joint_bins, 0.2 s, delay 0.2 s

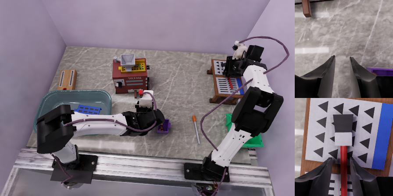R joints -19 116 94 -27 -17 -18, 503 -433 127, 70 8 -71, 11 -99 -1, 29. L joints -67 99 60 -15 -50 -51, 253 -14 95, 85 -6 -52, -3 -100 7, 22. Camera -104 -37 849, 49 3 -87, 7 -100 1

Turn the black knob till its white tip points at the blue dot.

128 128 128 128 128 128 90 143 116 114 144 132 133 65
